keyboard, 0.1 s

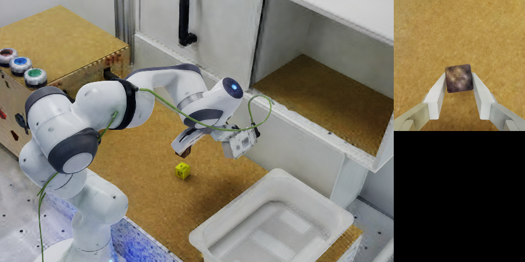R 30 1163 1308, -36 90 27, 65 3 76, 38. Camera 1284, 4 64 77, 100 -6 0

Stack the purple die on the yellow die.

> a1 f7 x38
